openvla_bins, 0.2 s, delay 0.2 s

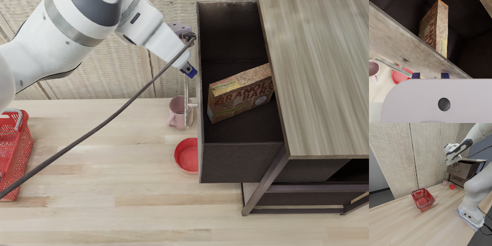R 3 -113 601, 66 51 55, 38 40 -83, 35. Camera 868, -2 -51 -86

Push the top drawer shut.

146 128 128 128 128 128 110
